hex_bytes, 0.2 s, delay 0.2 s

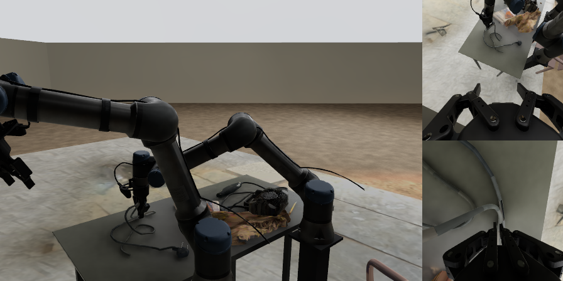R -335 721 1445, -8 99 9, -62 -12 78, 8. L -555 360 912, 25 90 36, 89 -7 -45, 88. Camera 743, 0 24 97, 100 0 0

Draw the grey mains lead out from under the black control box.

8098007FB8137FC801FEF800800800800800800000
